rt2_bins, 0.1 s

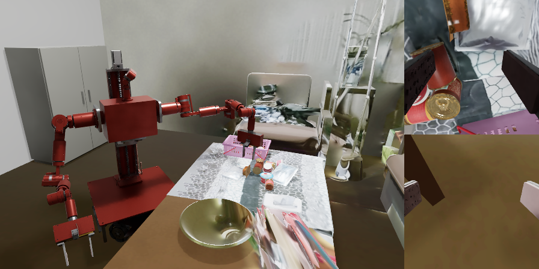R 611 -405 -67, 74 0 -67, -1 -100 0, 94. L 426 661 112, 0 -3 -100, -92 -39 1, 63. Base. Head 74 42. Camera 1666 -379 847, -82 46 -34, 49 87 0

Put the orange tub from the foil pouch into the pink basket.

0 128 128 128 128 128 128 0 136 120 127 130 128 134 85 128 128 128 128 128
